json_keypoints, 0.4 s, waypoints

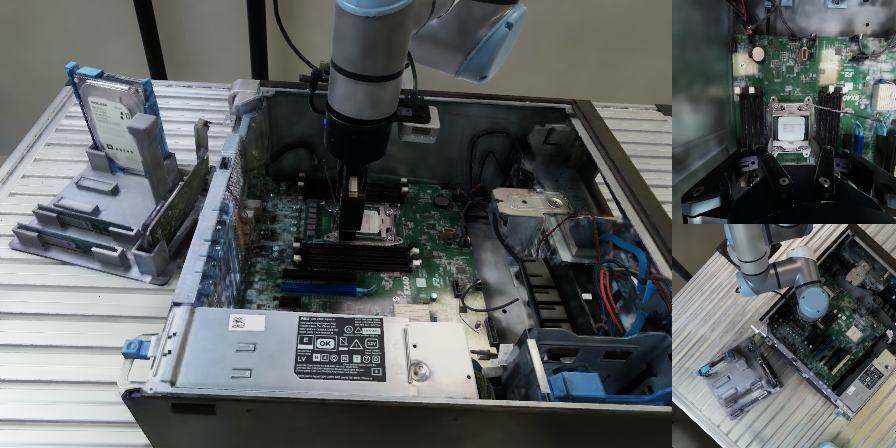R 313 -56 34, 0 0 -100, 100 -4 0, 67. Camera 762 -104 473, -70 5 -71, 2 100 6
{"arm": {"points": [312.3, -56.2, 153.5, 269.4, -54.1, 33.4, 356.1, -57.7, 33.7]}}

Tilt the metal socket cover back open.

{"arm": {"points": [312.2, -56.1, 153.8, 276.6, -54.3, 33.6, 348.9, -57.4, 33.9]}}
